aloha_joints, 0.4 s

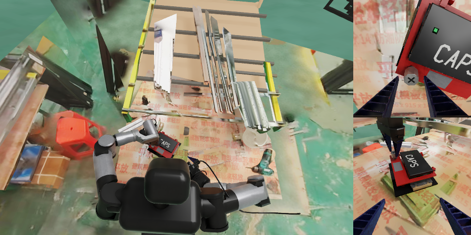R joints -32 -71 98 -129 66 44 18, 251 -98 132, 65 62 -43, 69 -72 1, 102. L joints -72 41 -76 -86 -107 -77 -149, 372 125 92, 2 5 -100, -9 -99 -5, 49. Camera 10 -49 1379, 42 1 -91, 5 -100 1
[-1.258, 0.721, -1.322, -1.502, -1.874, -1.352, -2.596, 0.47, -0.566, -1.238, 1.713, -2.255, 1.149, 0.769, 0.308, 0.99]

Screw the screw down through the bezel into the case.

[-1.278, 0.721, -1.359, -1.497, -1.855, -1.327, -2.603, 0.38, -0.566, -1.238, 1.713, -2.255, 1.149, 0.769, 0.308, 1.00]
